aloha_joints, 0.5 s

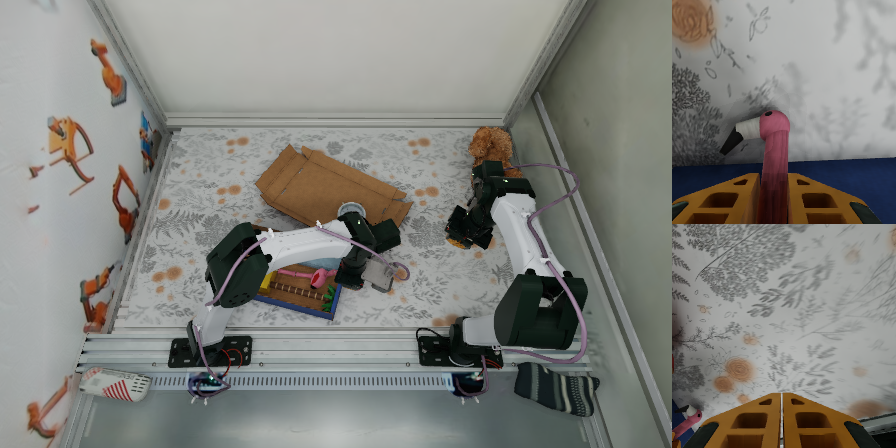R joints -2 78 65 -72 -9 27, 239 -296 142, 9 15 -98, -49 -85 -18, 0. L joints -66 119 93 -65 1 44, 170 -46 59, -1 -2 -100, -95 31 0, 13. Camera -179 -1 946, 50 0 -87, 0 -100 0
[-1.158, 2.072, 1.628, -1.135, 0.010, 0.765, 0.14, -0.040, 1.368, 1.134, -1.255, -0.161, 0.463, 0.00]

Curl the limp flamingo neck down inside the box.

[-1.113, 2.015, 1.759, -1.322, 0.012, 0.675, 0.10, -0.040, 1.368, 1.134, -1.255, -0.161, 0.463, 0.00]
